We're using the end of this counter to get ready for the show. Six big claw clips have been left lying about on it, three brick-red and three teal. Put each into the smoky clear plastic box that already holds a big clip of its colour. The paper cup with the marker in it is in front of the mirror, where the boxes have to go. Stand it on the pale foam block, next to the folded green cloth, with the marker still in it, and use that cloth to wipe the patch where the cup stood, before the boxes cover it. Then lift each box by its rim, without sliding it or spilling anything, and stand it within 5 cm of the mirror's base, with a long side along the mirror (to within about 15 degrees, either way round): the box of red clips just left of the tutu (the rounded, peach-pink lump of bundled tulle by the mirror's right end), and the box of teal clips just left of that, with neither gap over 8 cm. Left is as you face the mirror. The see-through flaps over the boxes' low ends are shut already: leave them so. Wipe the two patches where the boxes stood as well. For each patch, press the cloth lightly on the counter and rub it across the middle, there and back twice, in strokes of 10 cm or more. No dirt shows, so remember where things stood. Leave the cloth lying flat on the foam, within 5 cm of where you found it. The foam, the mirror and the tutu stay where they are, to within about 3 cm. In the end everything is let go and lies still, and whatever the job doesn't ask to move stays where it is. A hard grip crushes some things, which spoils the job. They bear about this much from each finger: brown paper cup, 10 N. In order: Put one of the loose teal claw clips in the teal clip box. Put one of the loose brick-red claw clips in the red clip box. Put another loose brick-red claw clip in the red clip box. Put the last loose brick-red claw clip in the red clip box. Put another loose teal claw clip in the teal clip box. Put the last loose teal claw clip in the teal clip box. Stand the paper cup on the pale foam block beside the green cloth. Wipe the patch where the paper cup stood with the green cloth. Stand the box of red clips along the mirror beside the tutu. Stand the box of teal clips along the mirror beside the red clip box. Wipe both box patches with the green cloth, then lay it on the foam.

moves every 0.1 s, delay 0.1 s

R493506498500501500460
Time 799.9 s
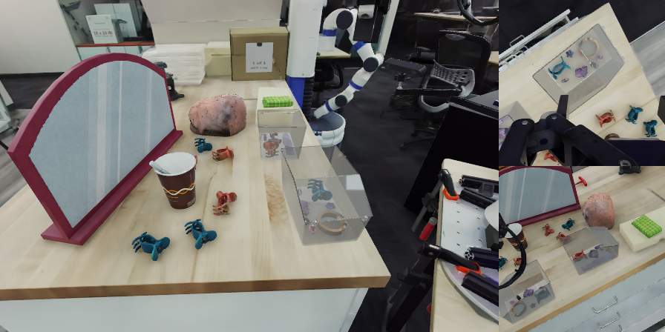C534 R541516348497599485449486415087e659440330

R485512497501502500460
R467526492502505499461
R456535490503507499472
R448541489504507499482
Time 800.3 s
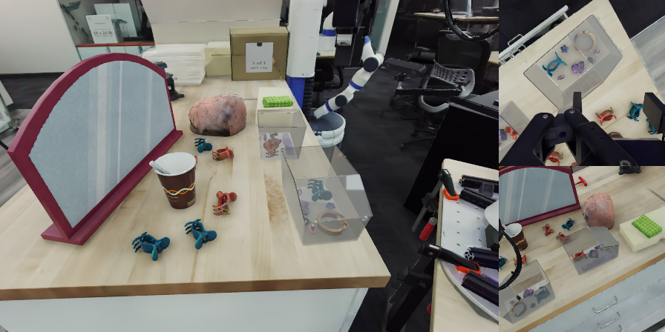C534 R533524346497599487445487418059e652439332

R448540490504507499492
R449538489503508499500
R448539489503508499500
R448540491504508499500
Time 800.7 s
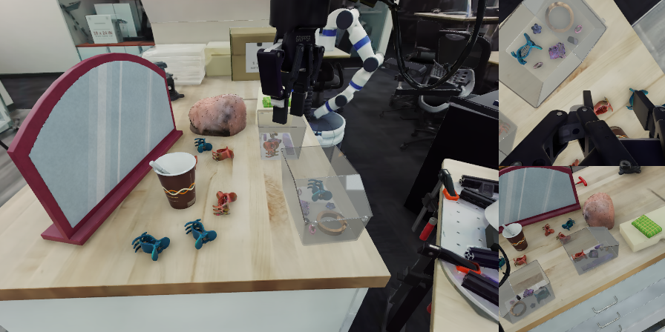C534 R512542341497600491436492424046e628440340

R448539489504508499500
R448539488503507498500
R448539489503507498500
R451535491503507498500
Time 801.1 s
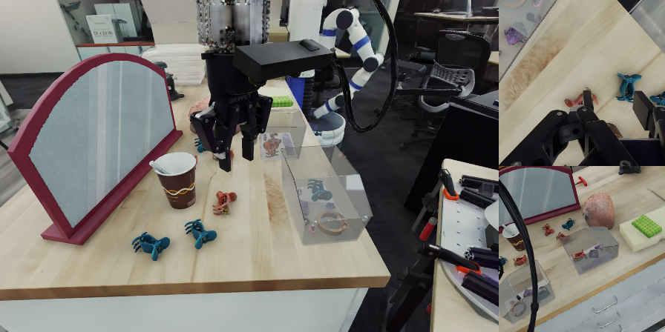C534 R488561335499600496427497432046e602452348

R456531492503507499500
R470519494503505499500
R481512497502502499500
R493503500
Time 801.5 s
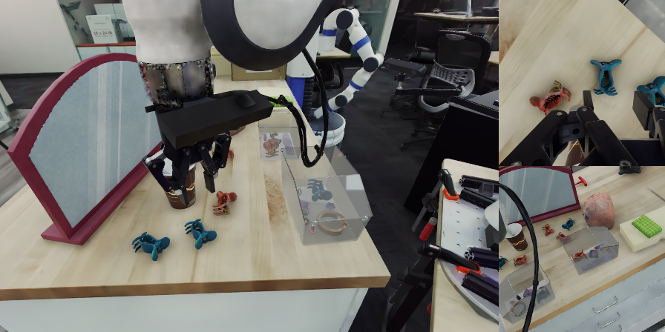C534 R475572332501600499422500437046e587463349

R497499502
R500499501
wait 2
R499508501
R498517501500499500500
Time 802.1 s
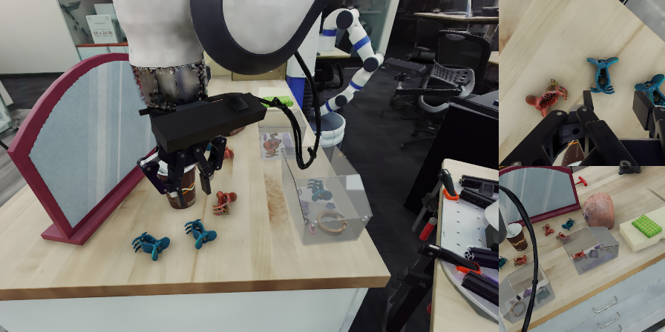C534 R475572333501600499422500437046e585465349

R496536501500498500500
R495547501500497501500
R496542501
R498529500
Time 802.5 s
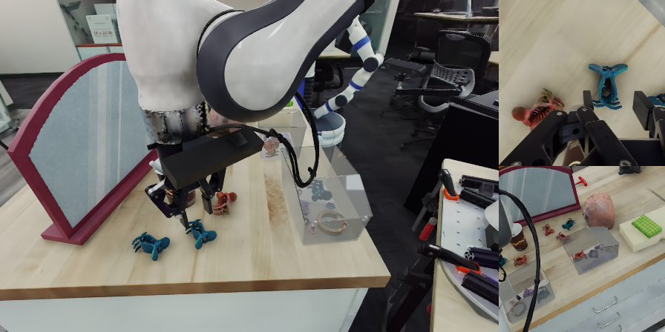C534 R474587333501600499424500435046e581470349

R499516500501500500460
R499514499501500500460
R498509500500500501460
R498502501500500501467
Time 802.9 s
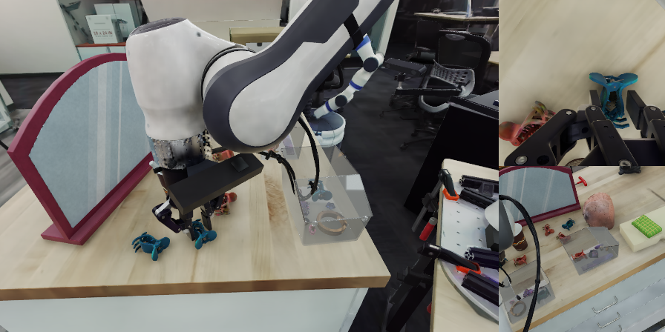C534 R474595333501600500424500435022e578474349

R500498501500500500478
R501499500500500500481
R500500500500500500481
R500500500500500500481
